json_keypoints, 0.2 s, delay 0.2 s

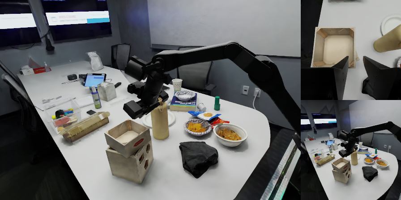R 497 212 259, 47 6 -88, 11 -99 -1, 30. Camera 34 534 575, 71 -56 -42, -65 -75 -10
{"arm": {"points": [440.4, 204.6, 364.8, 494.0, 236.3, 259.2, 499.6, 186.9, 258.9]}}

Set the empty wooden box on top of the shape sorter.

{"done": true}
